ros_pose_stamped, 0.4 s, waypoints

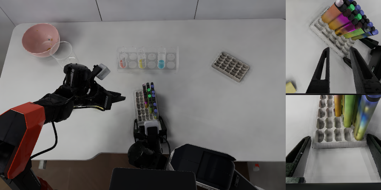R 277 10 14, 92 14 -36, 14 -99 -2, 78. L 333 104 98, 27 -78 -57, -61 -59 52, 26. Camera 8 -15 868, 40 5 -92, 3 -100 -4
right_pose: {position: {x: 0.2770, y: 0.0101, z: 0.0141}, orientation: {x: -0.823, y: -0.053, z: -0.563, w: 0.048}}
right_gripper: {position: 0.0775}
left_pose: {position: {x: 0.3326, y: 0.1038, z: 0.0975}, orientation: {x: 0.851, y: -0.241, z: 0.266, w: 0.382}}
left_gripper: {position: 0.0255}

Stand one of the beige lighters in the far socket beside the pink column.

right_pose: {position: {x: 0.2770, y: 0.0099, z: 0.0143}, orientation: {x: -0.823, y: -0.053, z: -0.563, w: 0.048}}
right_gripper: {position: 0.0660}
left_pose: {position: {x: 0.3374, y: 0.1439, z: 0.0991}, orientation: {x: 0.932, y: -0.041, z: 0.147, w: 0.330}}
left_gripper: {position: 0.0253}
